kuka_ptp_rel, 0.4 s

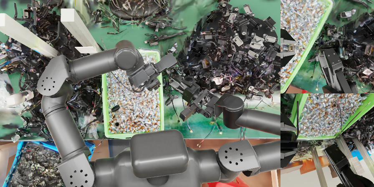R joints -64 -84 115 -140 13 14 -20, 315 -127 209, 65 68 -33, 50 -5 87, 40. L joints -86 23 -86 -102 142 71 51, 306 -40 253, -7 -27 -96, -88 -44 19, 15. Camera 190 36 1321, 7 -1 -100, -8 -100 0

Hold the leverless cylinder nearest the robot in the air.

R: PTP_REL {A1 12.11, A2 4.92, A3 -9.95, A4 -4.53, A5 -2.67, A6 10.17, A7 -2.40}
R: GRIP(0.0)
L: GRIP(0.0)
